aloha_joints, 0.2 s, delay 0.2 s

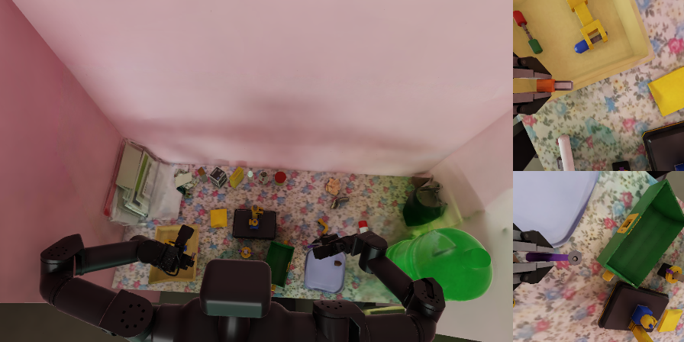R joints -22 -75 64 -98 6 -11 36, 309 -297 68, 10 46 -88, 91 31 27, 13. L joints -76 74 -126 -127 111 30 38, 203 244 85, 3 -17 -99, -31 -94 15, 18. Camera 65 -43 1399, 40 2 -92, 6 -100 1
[-1.334, 1.297, -2.193, -2.218, 1.933, 0.520, 0.656, 0.17, -0.384, -1.301, 1.125, -1.716, 0.096, -0.200, 0.636, 0.12]

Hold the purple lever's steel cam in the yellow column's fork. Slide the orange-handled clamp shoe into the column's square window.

[-1.340, 1.170, -2.130, -2.079, 2.071, 0.499, 0.473, 0.00, -0.331, -1.327, 1.126, -1.838, 0.190, -0.091, 0.406, 0.00]
